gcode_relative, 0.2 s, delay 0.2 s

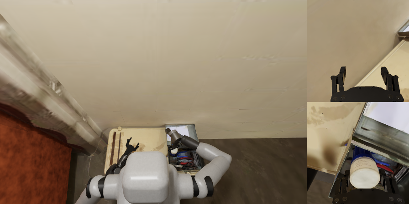R 276 -189 146, -11 -7 -99, 43 -90 1, 61. L 336 133 189, 89 -45 -9, -43 -74 -52, 72. Camera -15 -25 1447, 50 0 -87, -1 -100 -1

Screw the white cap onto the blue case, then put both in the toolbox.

T1 G91 G1 X1.5 Y1.9 Z-3.9 A-0.7 B0.7 C0.1 S20.3
T2 G91 G1 X0.0 Y0.0 Z0.0 A0.0 B0.0 C0.0 S72.2
